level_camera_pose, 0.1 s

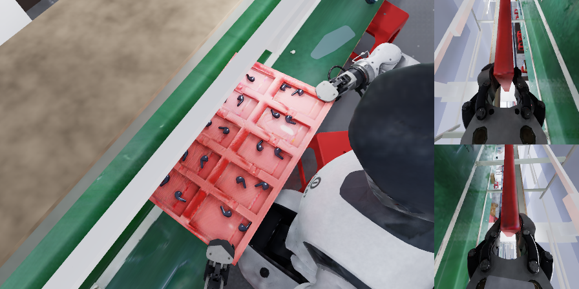R 290 624 391, -84 0 -55, 0 -100 1, 27. L 10 624 4, 22 0 98, 0 100 0, 27. Camera 1044, 0 93 37, 100 0 0
R573656348416500445500400501027 L503656251522500598500600500027

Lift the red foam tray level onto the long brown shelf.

R572651348416500445500400500000 L503651251522501598500600499000
